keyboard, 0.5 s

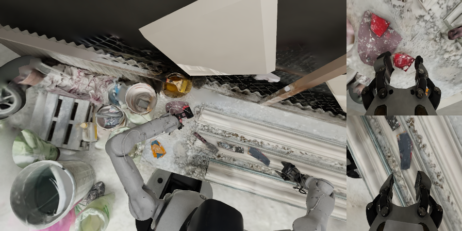R 652 1320 -123, -52 76 40, 64 3 76, 58. L 42 1387 172, 30 94 16, 43 1 -90, 58. Camera 1438, 0 99 15, 100 0 0

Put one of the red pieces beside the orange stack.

L> a76 f21 s85 x41
